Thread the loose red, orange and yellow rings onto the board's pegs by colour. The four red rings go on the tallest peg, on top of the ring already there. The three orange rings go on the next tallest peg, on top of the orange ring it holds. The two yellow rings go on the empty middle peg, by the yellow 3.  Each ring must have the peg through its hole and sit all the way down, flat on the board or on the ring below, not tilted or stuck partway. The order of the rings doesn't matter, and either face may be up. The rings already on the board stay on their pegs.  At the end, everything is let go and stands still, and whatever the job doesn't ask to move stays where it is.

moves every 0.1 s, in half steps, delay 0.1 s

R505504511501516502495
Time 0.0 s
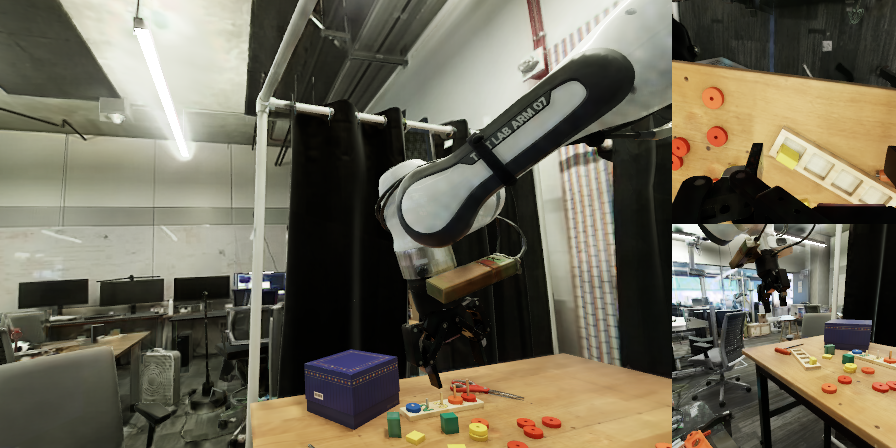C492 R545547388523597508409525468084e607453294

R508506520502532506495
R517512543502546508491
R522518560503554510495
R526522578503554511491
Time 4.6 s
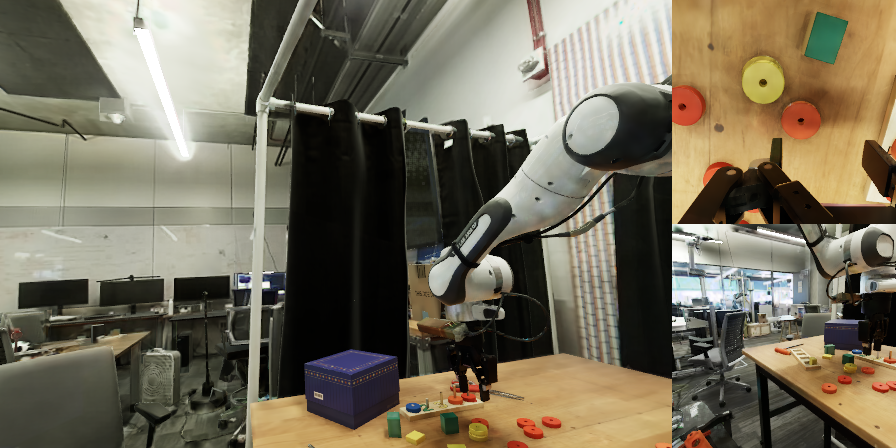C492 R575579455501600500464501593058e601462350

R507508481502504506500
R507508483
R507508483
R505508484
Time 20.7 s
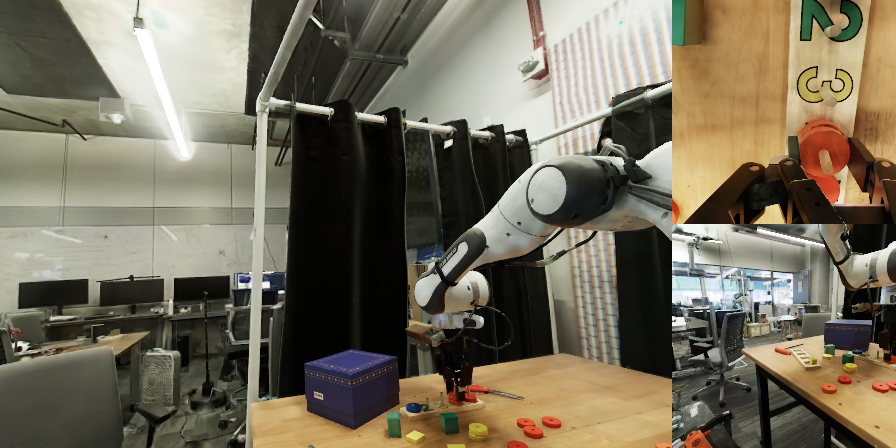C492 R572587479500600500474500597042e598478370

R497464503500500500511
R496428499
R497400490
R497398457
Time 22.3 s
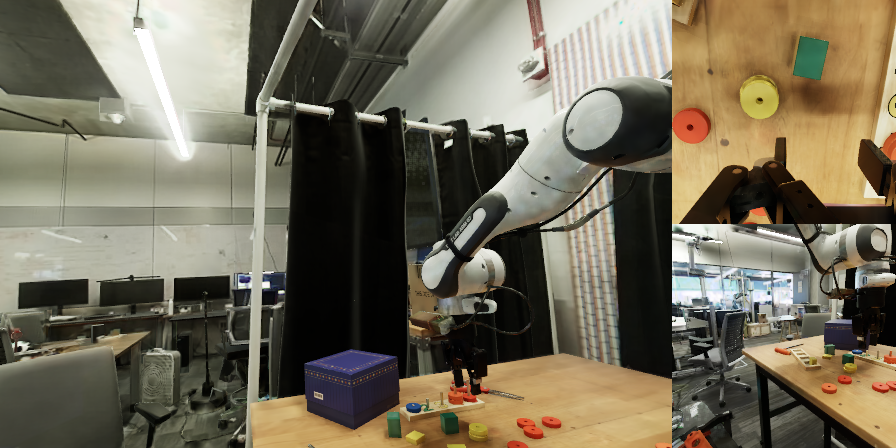C492 R571575453502600500473501596053e600461348

R494510431
R493514444
R494512452
R492508459
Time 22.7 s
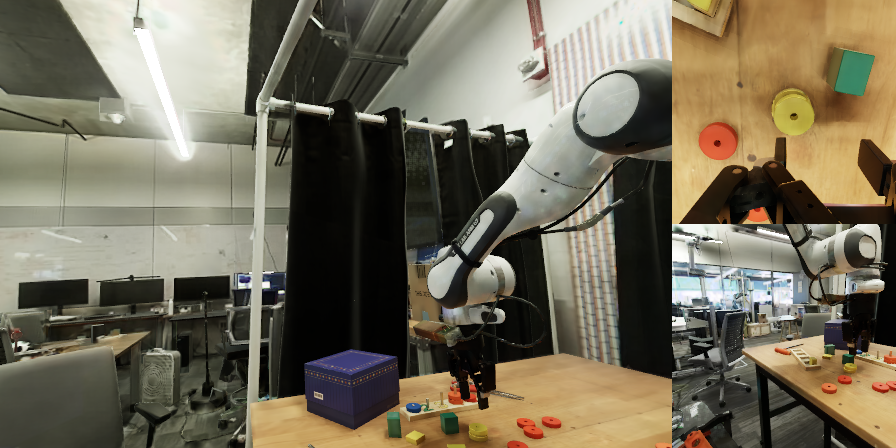C492 R571580446502600500473501596053e600459344

R491498465
R491494471499500504500
R490494474
R491496476
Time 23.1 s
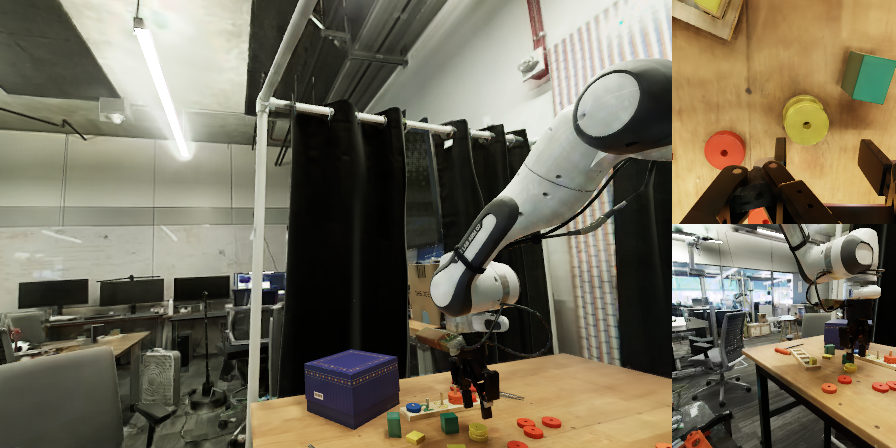C492 R571583444502600500473501596053e600459344

R489500478
R490500480
R490496482
R490492482
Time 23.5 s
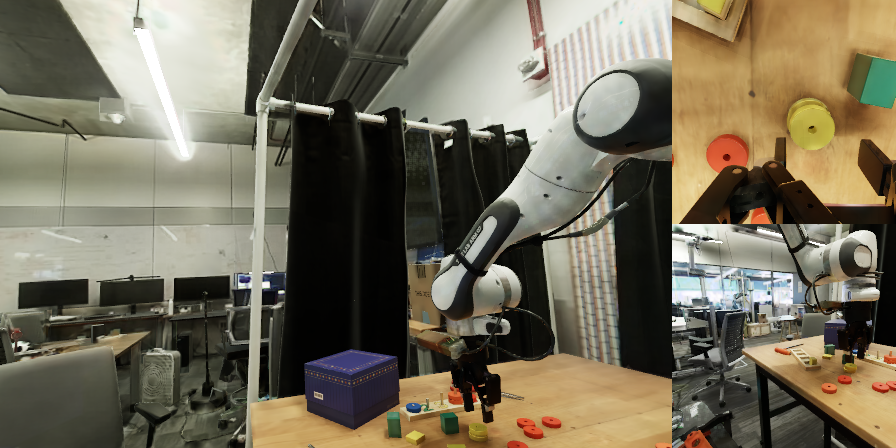C492 R571584443502600500473501596053e600459344

R489490485
R489490485
R490488486
R490488486
R490488486
R490488486
R483490480
R479490473500500506500
R484498474
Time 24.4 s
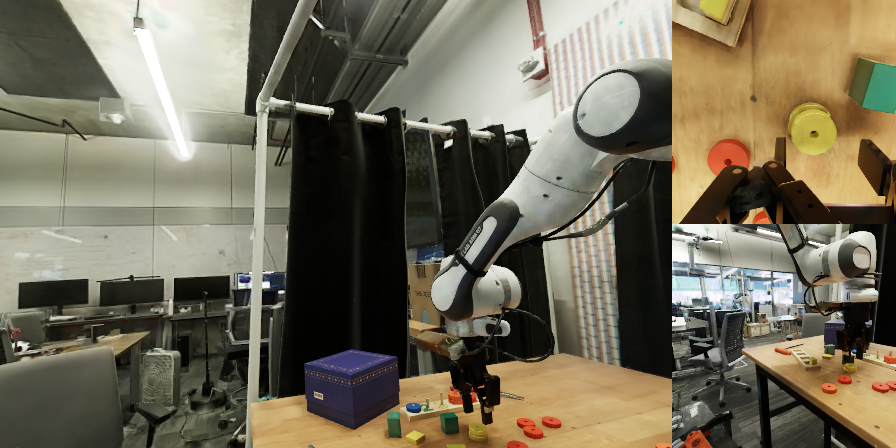C492 R570585442501600499473501596053e600459344

R491502478
R497506484
R500504487
R499504490
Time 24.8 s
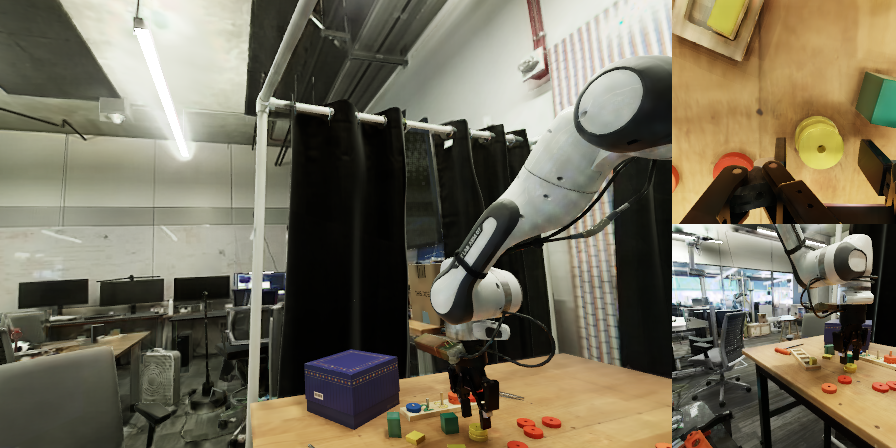C492 R568586440500600500473500596053e600459343

R498508492
R498508494
R498508494
R499506496
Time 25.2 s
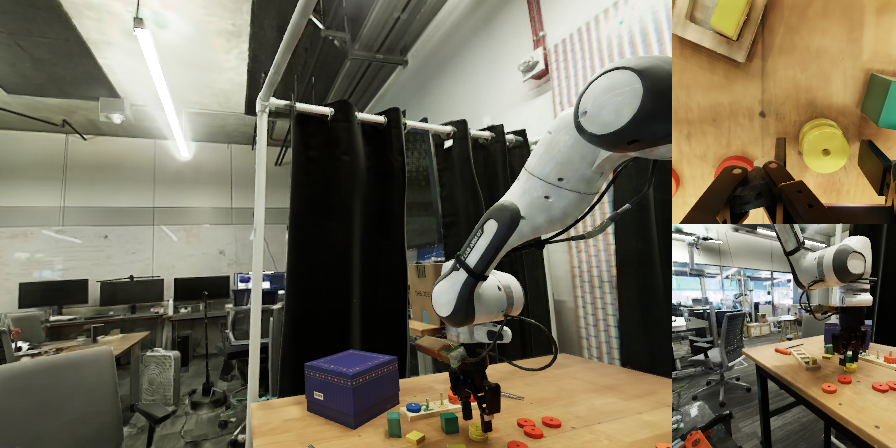C492 R569587440499600500473500596053e600459343

R497504497
hold
hold
hold
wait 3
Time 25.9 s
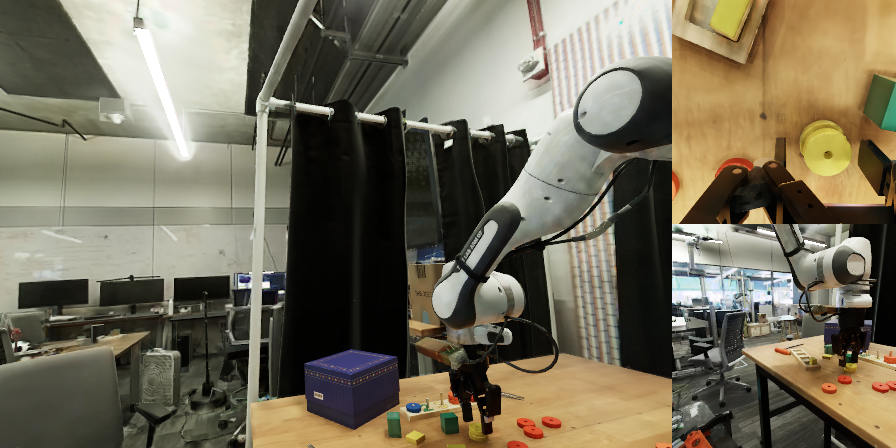C492 R568588439499600500473500596053e600459344

hold
hold
hold
hold
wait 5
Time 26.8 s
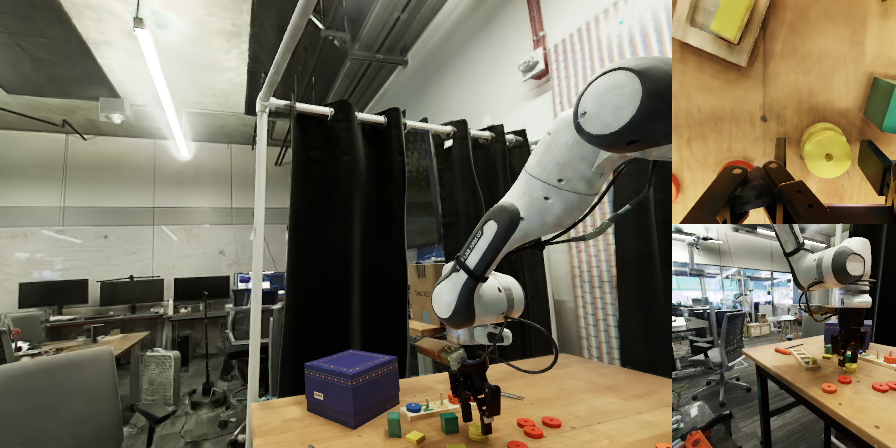C492 R568588439499600500473500596053e599459344

hold
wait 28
R502500499500500500460
R502500499500500500460
R502500499500500500460
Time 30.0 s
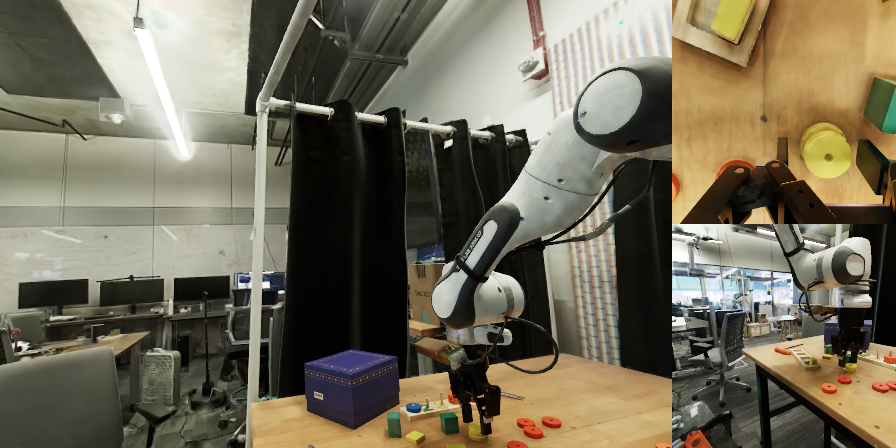C492 R568588439499600500473500596042e599459344

R502500499500500500460
R502500499500500500466
R502500499500500500466
R502500499500500500466
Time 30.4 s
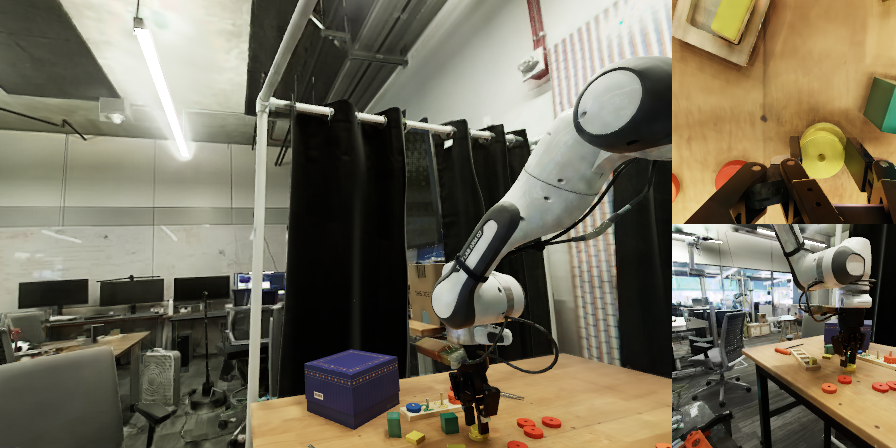C492 R568588439499600500473500596034e599459344

hold
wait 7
R500500500500500500515
R500500500500500500515
R500500500500500500515
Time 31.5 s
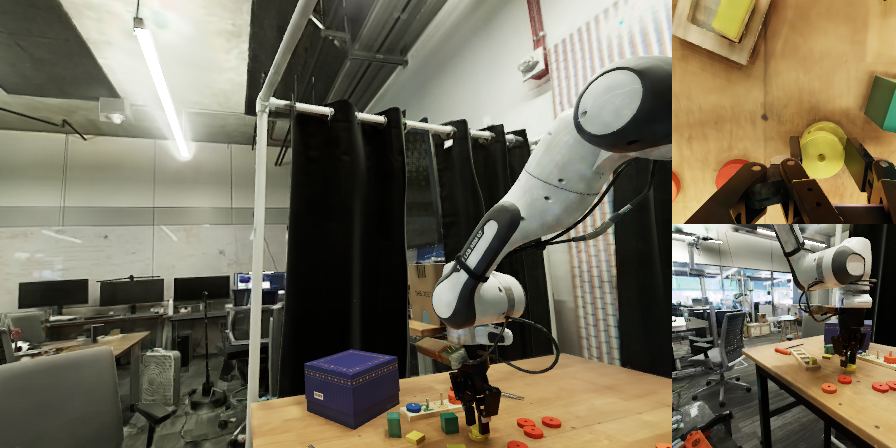C492 R568588439499600500473500596040e600459344

R500500500500500500509
hold
hold
hold
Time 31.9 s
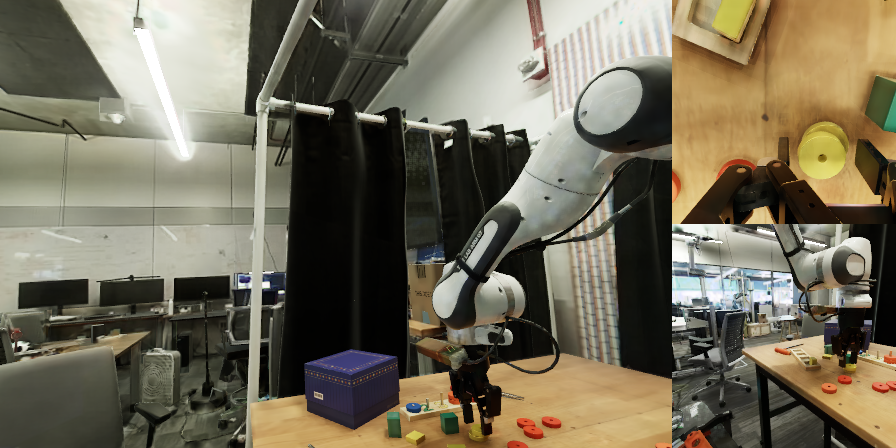C492 R569588439499600500473500596049e600459344

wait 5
R502502501
R507504502
R511508503
R514510504
R511510503
R507508502
R502506501
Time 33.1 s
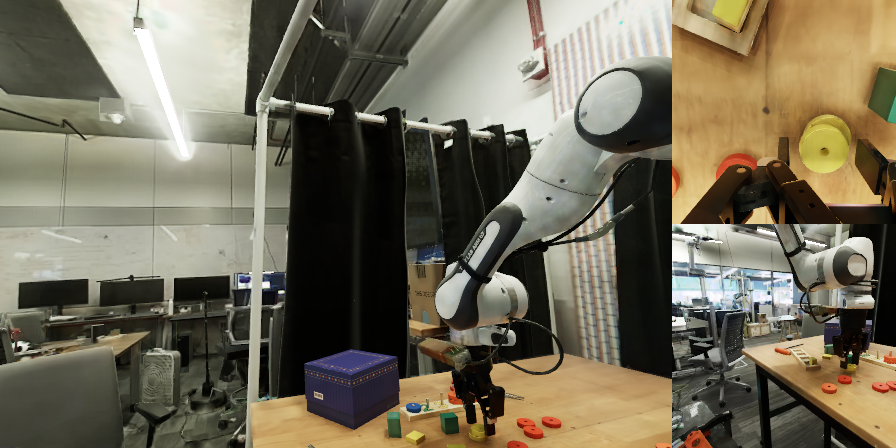C492 R570589439499600500473500596049e600459344

R501506502
R499506502
R499504502
R499504502
R499504502
R499504502
R499504502
R499504504
R499504502
R499504502
R499504502
R499504502
R499504502
R499504502
R499504502
R499504502
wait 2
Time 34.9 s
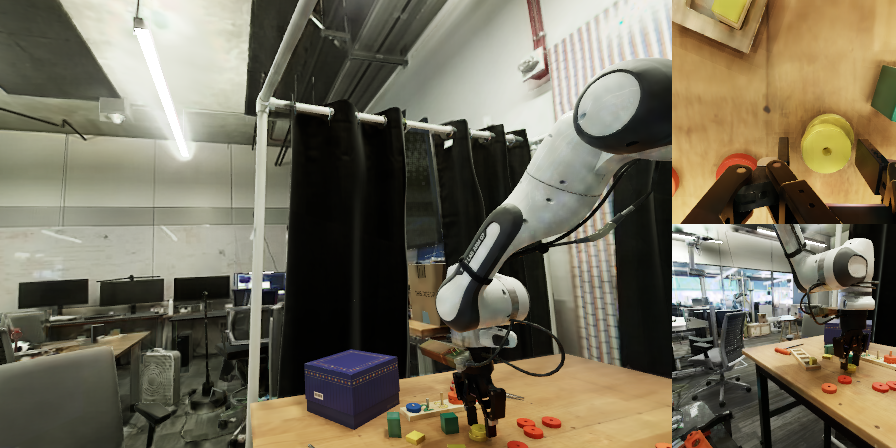C492 R571590439499600500473500596049e600459344

hold
R499498502
R499498502
R499498502
R499498502501500498460
R499498502501500498460
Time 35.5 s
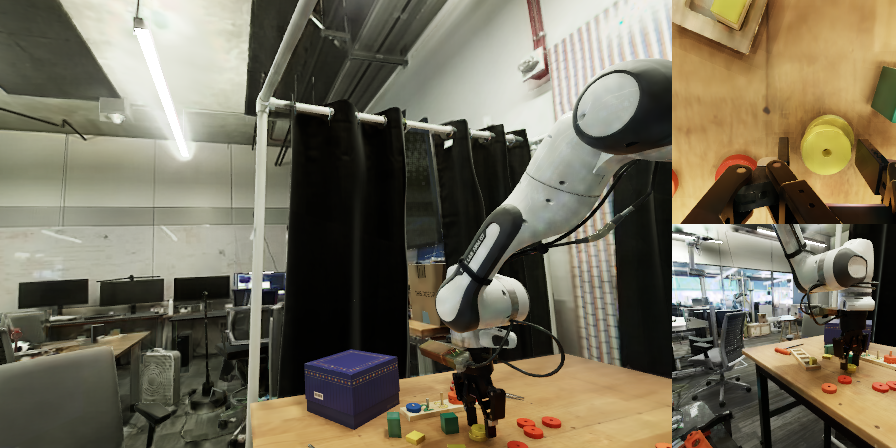C492 R570590439499600500473500596048e600459344

R501498502499500498460
R502498501499500498463
R502500501499500498466
R502500501499500498466
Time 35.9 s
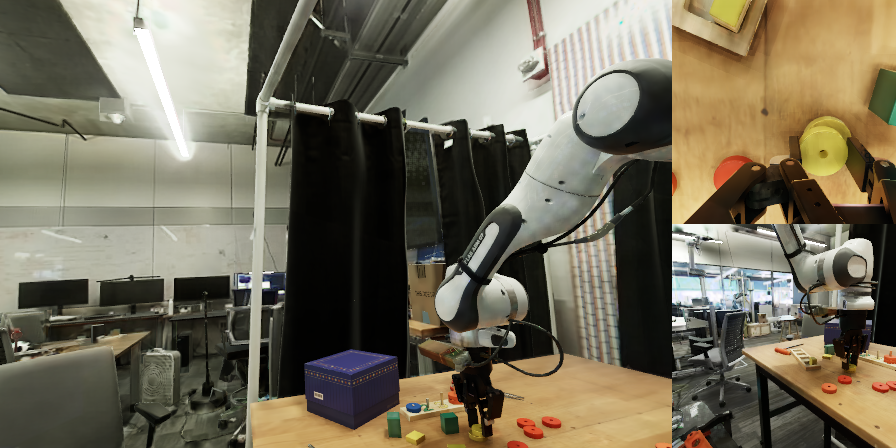C492 R570589440499600500473500596035e600459344

R502500501499500498466
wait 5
R504500499
R504500499
R503500497
hold
hold
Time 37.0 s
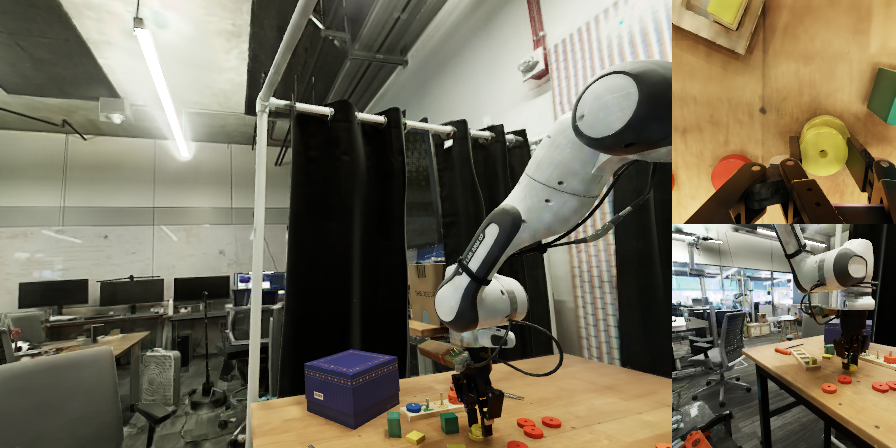C492 R570589440499600500472500596035e600459344

hold
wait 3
R501486498
R501472498
R501446502
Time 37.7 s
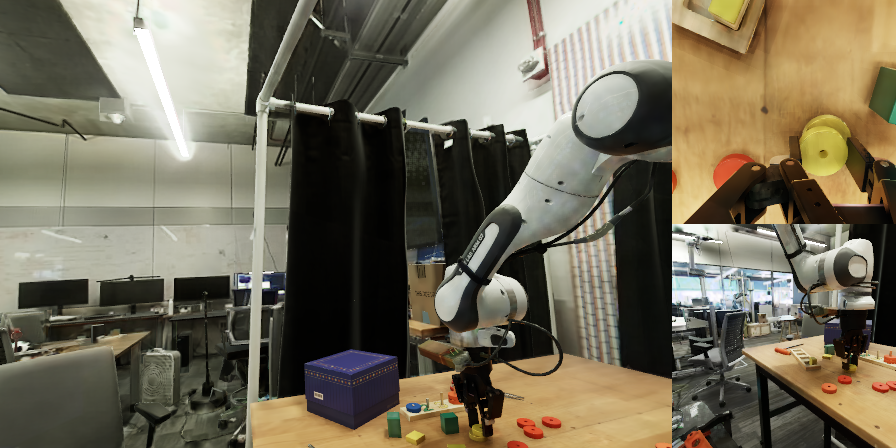C492 R570589440500600499473501596035e600459344

R499422504
R495404533
R491396559
R485420582
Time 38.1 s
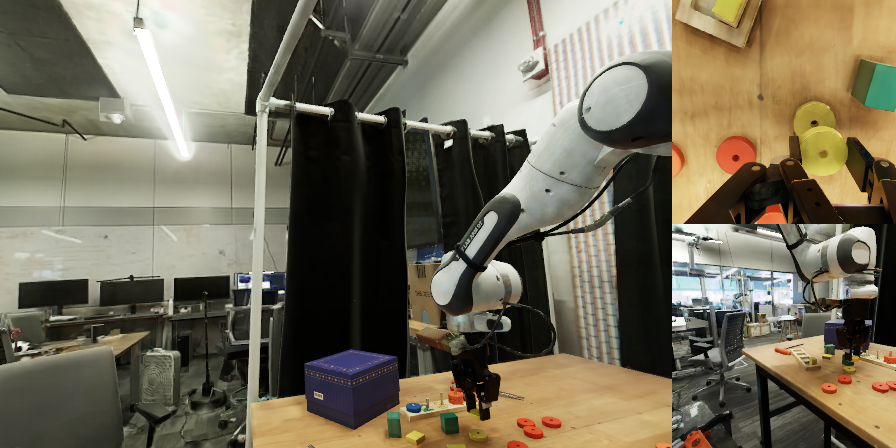C492 R570578443501600499473501596035e600459343

R483448595
R483478595
R481502602
R481510602
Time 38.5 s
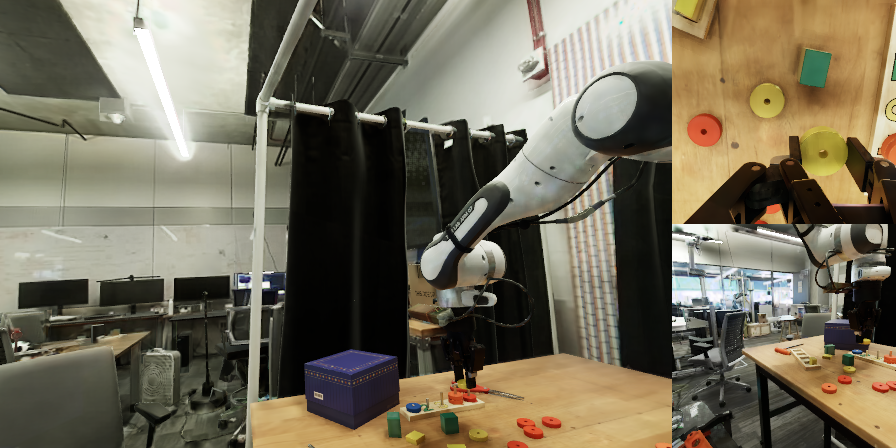C492 R569570455500600500474500597035e599461347

R482512598
R483508581
R486506569
R486504558
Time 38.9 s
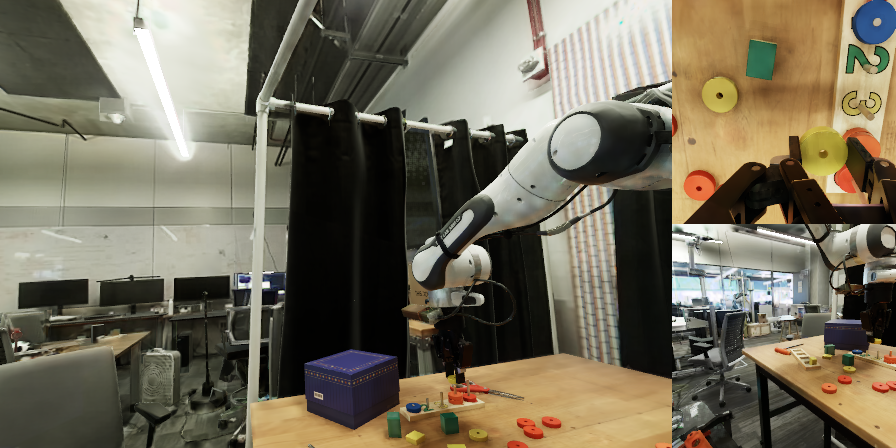C492 R567572466500600500475500597035e598466357

R486502550
R488500543
R488500537
R490500530
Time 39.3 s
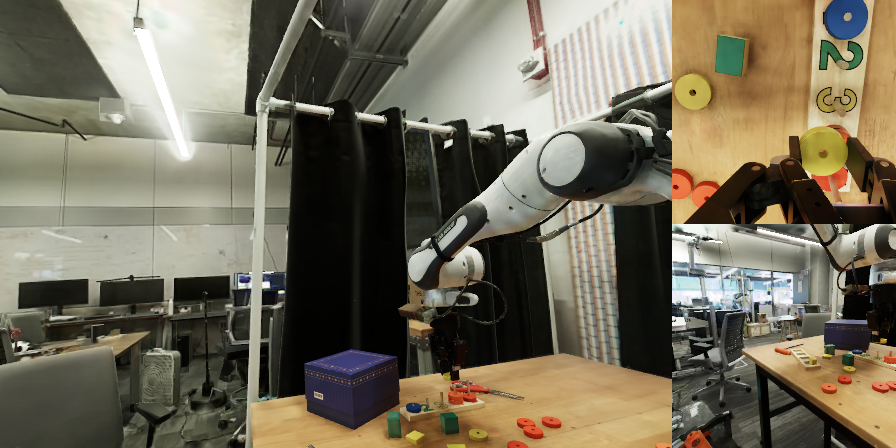C492 R566572472500600500475500597035e597470361

R489504526
R491508524
R491512524
R492512521
